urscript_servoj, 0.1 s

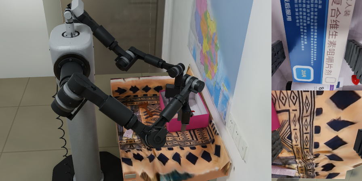R joints -38 71 55 -85 45 119 37, 547 -270 182, 0 0 -100, -2 -100 0, 80. L joints -136 -111 139 -43 -22 92 -121, 605 86 44, -5 4 -100, 96 -28 -5, 70. Camera 125 -1554 1310, 11 82 -56, 99 -13 0
servoj([-0.6611, 1.2398, 0.9613, -1.4804, 0.7835, 2.0697, 0.6445]) # right
rq_move(0) # right
servoj([-2.3744, -1.9412, 2.4186, -0.7463, -0.3900, 1.6083, -2.1158]) # left
rq_move(33) # left

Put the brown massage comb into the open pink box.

servoj([-2.3777, -1.9273, 2.4467, -0.7578, -0.4236, 1.6044, -2.1257]) # left
rq_move(35) # left
